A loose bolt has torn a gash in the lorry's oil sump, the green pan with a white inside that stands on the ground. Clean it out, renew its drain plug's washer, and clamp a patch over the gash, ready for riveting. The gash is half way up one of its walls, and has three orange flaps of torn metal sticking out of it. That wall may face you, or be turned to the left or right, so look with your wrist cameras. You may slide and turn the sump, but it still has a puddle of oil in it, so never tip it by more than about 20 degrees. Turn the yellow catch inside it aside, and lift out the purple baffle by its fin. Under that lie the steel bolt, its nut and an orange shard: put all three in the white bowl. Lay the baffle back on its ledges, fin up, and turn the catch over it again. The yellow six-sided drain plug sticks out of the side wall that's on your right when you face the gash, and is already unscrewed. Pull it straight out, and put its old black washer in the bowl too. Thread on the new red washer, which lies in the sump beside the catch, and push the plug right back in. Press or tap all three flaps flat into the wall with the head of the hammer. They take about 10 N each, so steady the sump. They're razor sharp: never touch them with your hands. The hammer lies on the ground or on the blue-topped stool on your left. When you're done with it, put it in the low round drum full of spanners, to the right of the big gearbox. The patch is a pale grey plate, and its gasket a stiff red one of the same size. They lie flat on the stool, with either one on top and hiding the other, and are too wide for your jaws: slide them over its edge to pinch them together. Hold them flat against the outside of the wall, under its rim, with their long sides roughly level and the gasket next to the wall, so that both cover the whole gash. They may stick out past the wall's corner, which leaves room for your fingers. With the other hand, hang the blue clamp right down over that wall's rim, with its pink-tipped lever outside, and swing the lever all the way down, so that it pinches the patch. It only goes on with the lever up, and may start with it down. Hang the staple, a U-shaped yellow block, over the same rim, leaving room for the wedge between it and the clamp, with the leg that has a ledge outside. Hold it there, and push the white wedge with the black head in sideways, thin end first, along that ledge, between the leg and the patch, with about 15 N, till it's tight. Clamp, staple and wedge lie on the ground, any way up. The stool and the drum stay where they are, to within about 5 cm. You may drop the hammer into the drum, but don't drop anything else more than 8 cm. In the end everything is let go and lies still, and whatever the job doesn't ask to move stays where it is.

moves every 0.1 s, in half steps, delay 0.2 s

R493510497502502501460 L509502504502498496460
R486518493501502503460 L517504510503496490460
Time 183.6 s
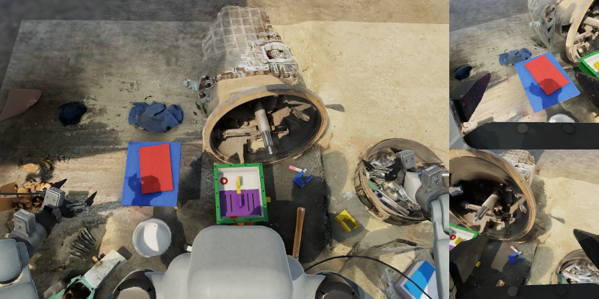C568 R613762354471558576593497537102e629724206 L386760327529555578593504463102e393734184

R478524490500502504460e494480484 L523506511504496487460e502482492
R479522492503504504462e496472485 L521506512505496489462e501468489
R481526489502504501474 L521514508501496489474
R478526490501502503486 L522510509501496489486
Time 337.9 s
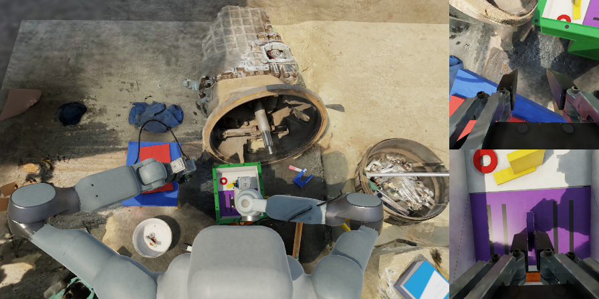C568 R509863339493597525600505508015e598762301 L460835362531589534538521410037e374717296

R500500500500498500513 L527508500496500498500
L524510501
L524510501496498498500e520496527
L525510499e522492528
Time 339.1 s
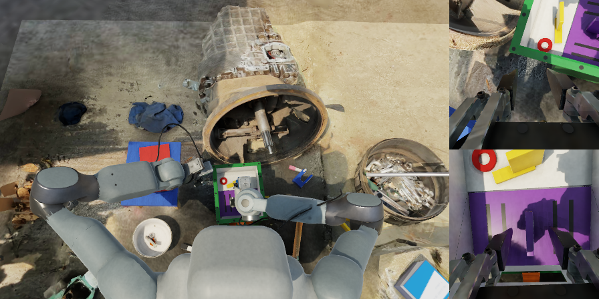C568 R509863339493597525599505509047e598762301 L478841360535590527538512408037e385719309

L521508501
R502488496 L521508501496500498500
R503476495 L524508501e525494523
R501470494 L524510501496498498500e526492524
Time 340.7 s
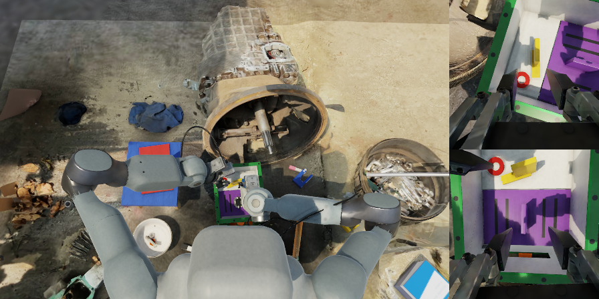C568 R513847336487596525598509517047e609753299 L499848358539590519538503407037e402722322

R510484498501494503500 L522508500e524500514
R512482499502490505500 L509504504e517492510
R517480502503486508500 L499500506
R525482503503484508500 L497498507
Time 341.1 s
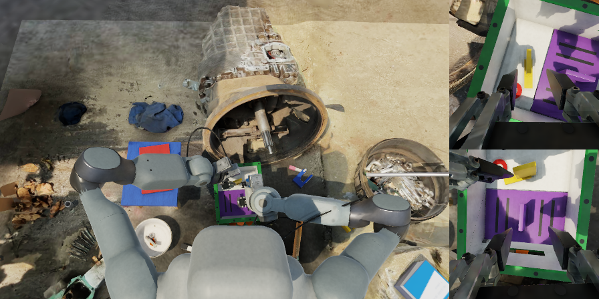C568 R515844336482595525596512524047e615749295 L503849357540590517537501407037e405723324

R520480501503484508500 L499498506
R521480501503484508500 L500498504
R520480501505484509500 L500500504e510486507
R523482502505484509500 Le512486508
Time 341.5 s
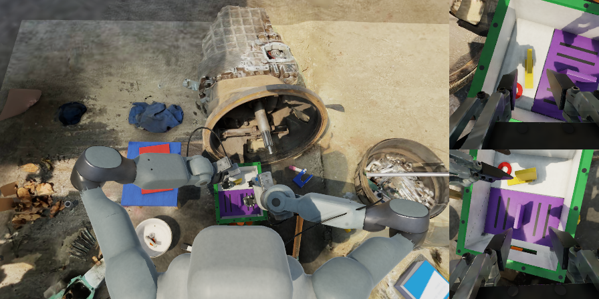C568 R520840337473593525592518536047e622742290 L503849357540590517538501407037e406722325

R521482499503484508500e527456480 L496500503
R523482502503484508500e524454483
R525484503503482508500
R527486504504482506500
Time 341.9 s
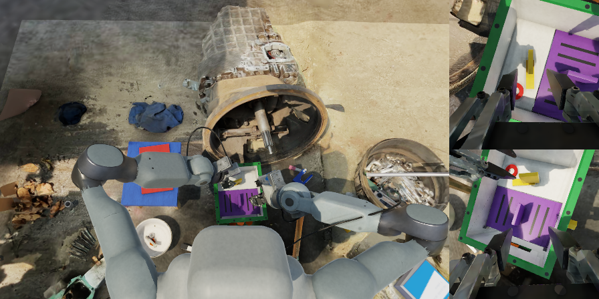C568 R523836337464590523586522546047e627735285 L503849358540590517538501407037e407721325

R524490505504488506500
R524494505504486506500
R529496505505478507500e513464486 Le508488506
R530496508505480507500e511464490 Le508488506
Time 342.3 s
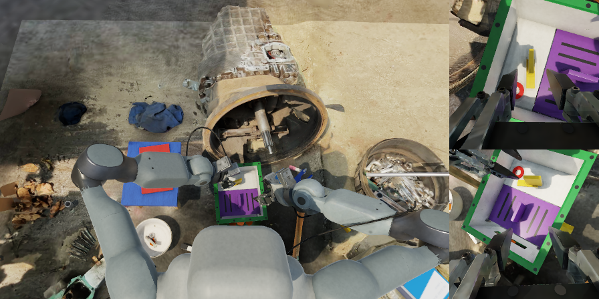C568 R528833337455587520576526559047e632728280 L503849358540590517538501407037e407720325

R532502511505480507500
R531508510507476508500
R530512512506482505500
R524516509506484505500
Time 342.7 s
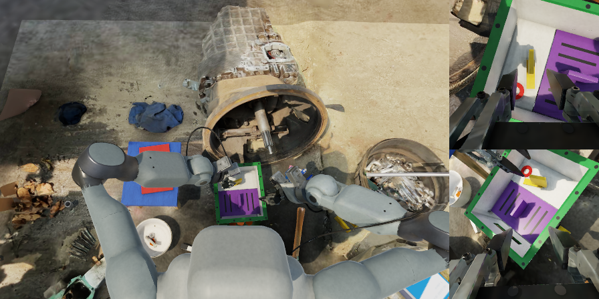C568 R532833338447583516564527572047e633724278 L503849358540590517538501407037e408720326

R522518510508480506500
R526522510506480505500
R521526512507482503500
R518528513508482502500
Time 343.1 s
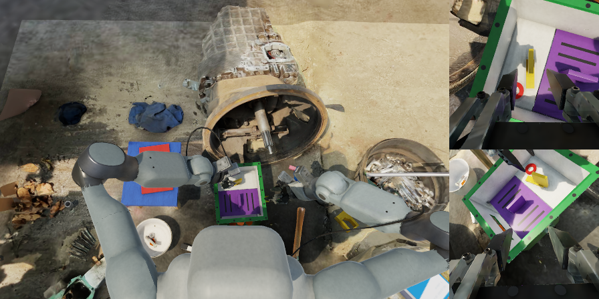C568 R536836339441580512552526582047e633724278 L503849358540590517538501407037e408720326

R516528508507482503500
R516526508505486503500
R515528505504488502500
R510528507505486503500
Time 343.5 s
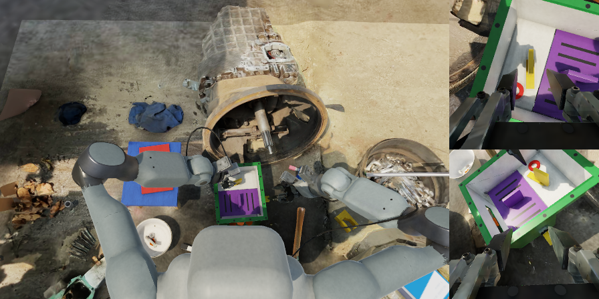C568 R539841341438578508540522589047e632725281 L503849358540590517538501407037e408719326

R512532508506486501500
R513532506506486501500 Le507492503
R509526504506488501500 Le507492503
R509528504506490501500
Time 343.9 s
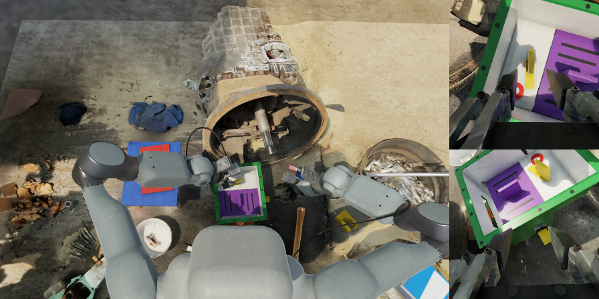C568 R541847342436577505529518594047e629728285 L503849358540590517538501407037e408719326

R507530503506488501500
R509532504504488500500
R510532507504488500500
R510532507506488501500
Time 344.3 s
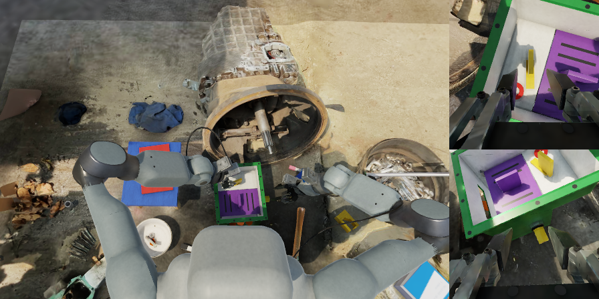C568 R542851343435576503522515596047e627731287 L503849358540590517538501407037e409719326

R507524503504492502500e492522503
R508524502504492502500e493522501
R505526507506490501500
R507528508506490501500
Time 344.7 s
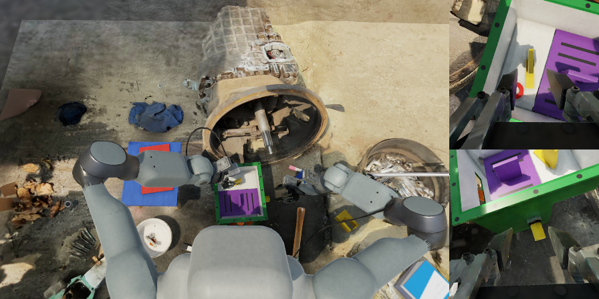C568 R543857344434575500513511599047e625735290 L503849358540590517538501407037e409718326

R506526505506490501500
R510528503504490500500
R505524503504492502500
R505520503503494499500
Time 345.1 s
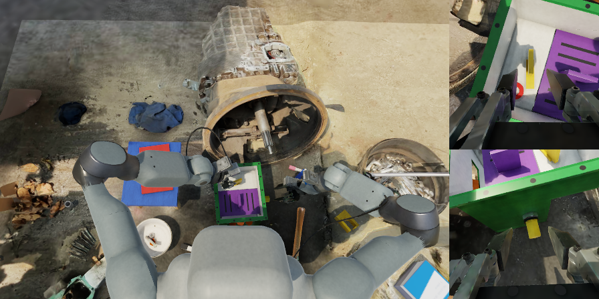C568 R544861345434575499506507600047e622738292 L503849358540590517538501407037e409718326

R506518501503494499500
R504514502504494502500
R504516500502494501500
R504516500503494499500
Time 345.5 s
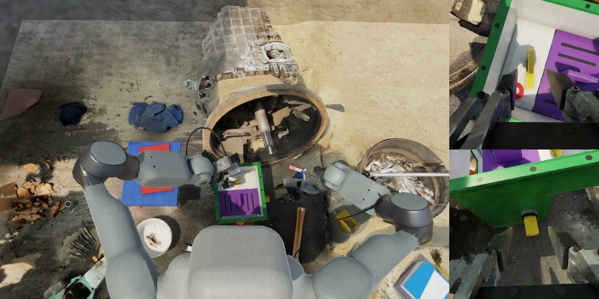C568 R545865346433574497502505600047e620740294 L503849358540590517538501407037e409718326

R502514501503494499500
R504512502
R502512501502496501500
R503512499502494501500
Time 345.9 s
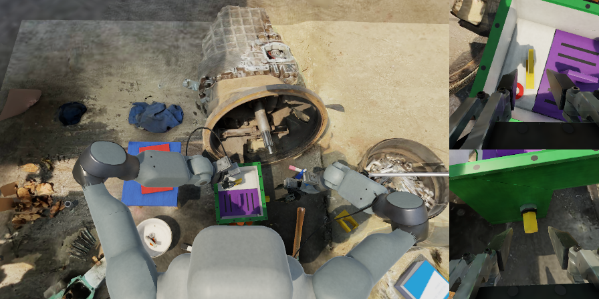C568 R546867346433575496498503600047e618742296 L503849358540590517538501407037e409718326

R503512499
R504512502502496501500e495514496
R503512499504496502500e495514496
R501510503504496502500
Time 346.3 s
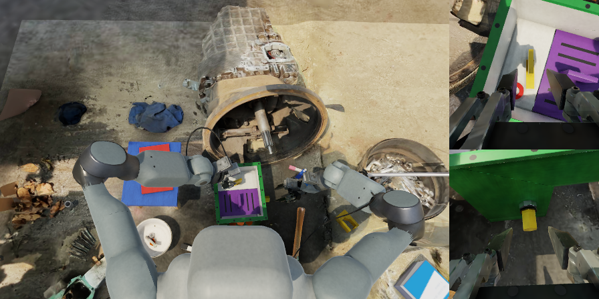C568 R546869346433574495495502600047e617744296 L503849358540590517538501407037e409718326

R501510503
R502512501503496499500
R503512499
R500506500
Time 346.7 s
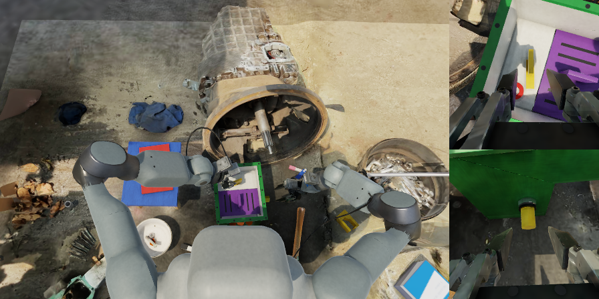C568 R547871347433574495492500600047e616745296 L503849358540590517538501407037e409718326

hold
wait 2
L504510502
L508518502
L509524500
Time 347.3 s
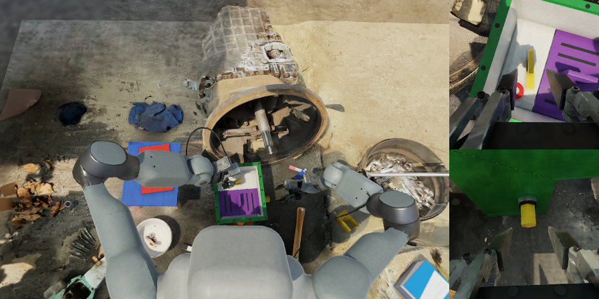C568 R547871347433574495492500600047e616746297 L503849358540590518538501407037e410719327

L506524501
L505522503
L505518503498502499500
L504514500
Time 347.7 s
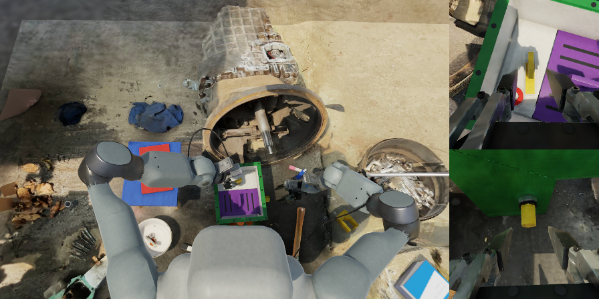C568 R547871347433574495492500600047e616746297 L505854358540590517538501407037e412722328

L501514503
L503516499
L504514497
L503512499
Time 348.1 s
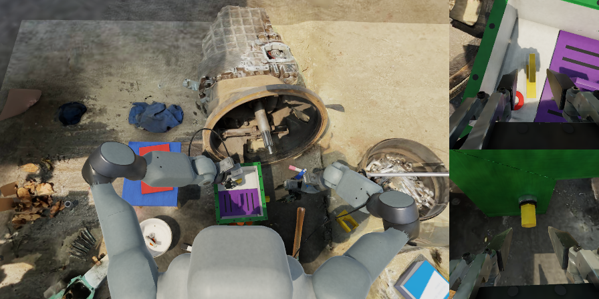C568 R547871347433574495492500600047e616746297 L506856359541590517537500407037e414723328

L503512499
L503512499
L504512497e499518497
L503512499e499518497
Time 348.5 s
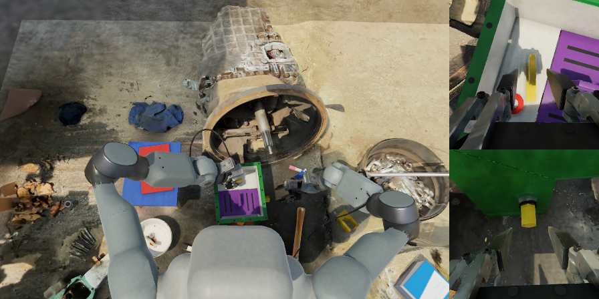C568 R547871347433574495492500600047e616746297 L507858359541590517537500407037e415725328

L503512499
L502512501
L505510498
L504510500
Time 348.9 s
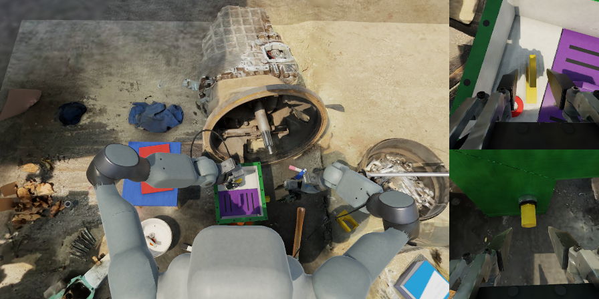C568 R547871347433574495492500600047e616746297 L507860359540590517537500407037e415727328

L504510500
L503508499499502502500
L501506498
hold
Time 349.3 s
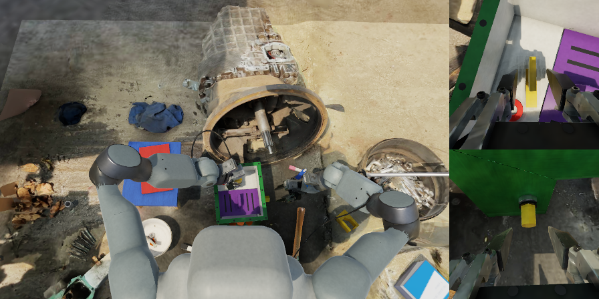C568 R547871347433574495492500600047e616746297 L508861359540590516537500407037e416728328

hold
hold
hold
L499502497500500500463
L499502497498500499463
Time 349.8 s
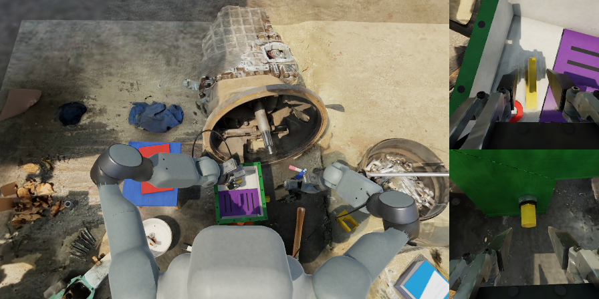C568 R547871347433574495492500600047e616746297 L508861359540590516536500407031e417728328

L500500500500500500475
L501500498500500500493
L501500498500500500493
L501500498500500500493
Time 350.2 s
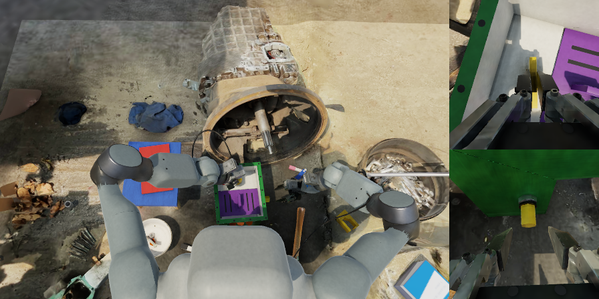C568 R547871347433574495492500600047e616746297 L508862360540590516536500407008e416729328

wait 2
L501500498500486500493
L500500500500470500493
L500500500501466498493
L501500498501466498493
L501500498500466500493
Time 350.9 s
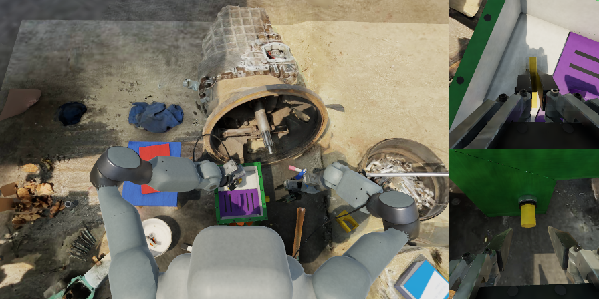C568 R547871347433574495492500600047e616746297 L508862360537590523552501415008e415732327

L501500498500466500493e489544481
L501500498502466501493e490548480
L501500498501466498493
L503500499501466498493
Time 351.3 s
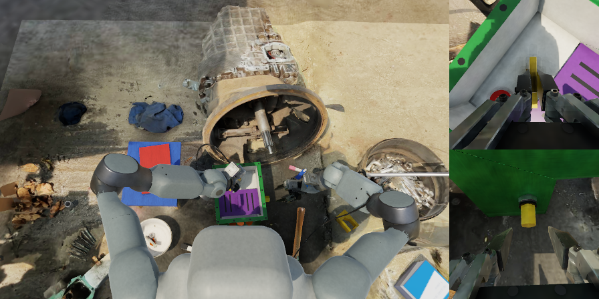C568 R547871347433574495492500600047e616746297 L507862360529590533572502431008e414739324

L503500499500466500493
L503500499500466500493
L503500499500466500493e513546482
L503500499502466501493e514548480
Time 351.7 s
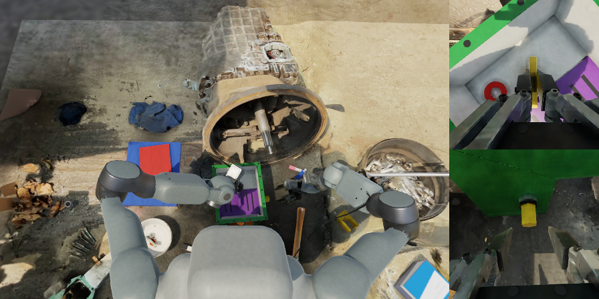C568 R547871347433574495492500600047e616746297 L507862360519590540587503451008e415747321

L504500500503464499493
L503500499501466498493
L504500497501466498493
L504500500500466500493
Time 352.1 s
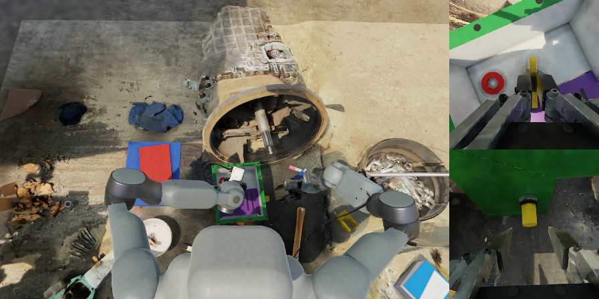C568 R547871347433574495492500600047e616746297 L506862360507589545598504478008e420756318

L505500498500466500493
L505500498501466498493e532538484
L505500498501466498493e533538482
L505500498500480500493
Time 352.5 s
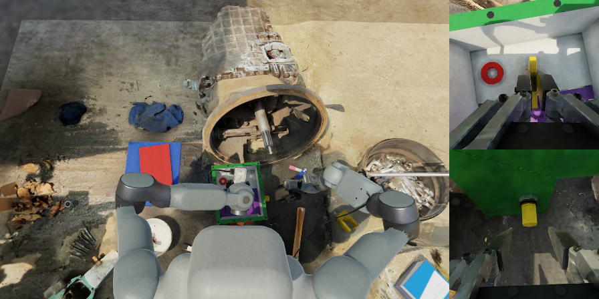C568 R547871347433574495492500600047e616746297 L506861360496589546600504500008e425761317

L507500499
L505500498
L505500498
L505500498
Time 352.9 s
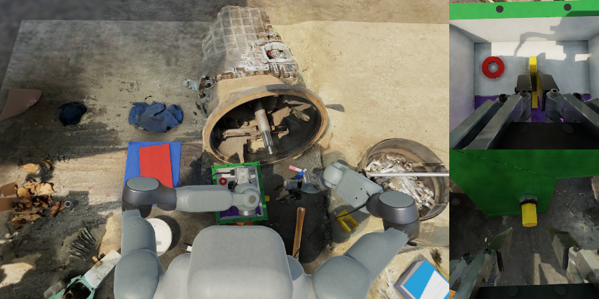C568 R546872347433574495492500600047e614747297 L506862360492589546599504509008e428764315

L505500498
L505500498
L505500498
R486516498500498500500 L505500498
R473530496 L505500498
R469532494 L504500497
R487518498 L504500497
R493516501500500500500 L504500497
R489516499 L504500497
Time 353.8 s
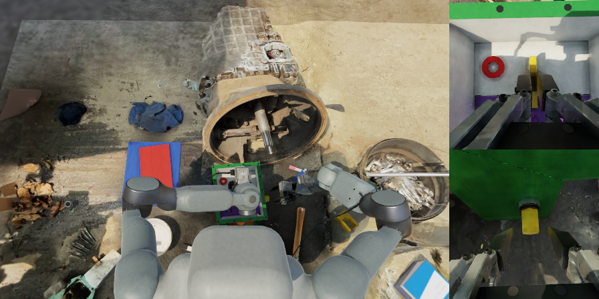C568 R541877346433574494491500600047e611750299 L506862360492589546599504509008e428764315

R486516498 L504500497
R489512499499498502500 L504500497
R491512500 L504500497
R493512501 L504500497
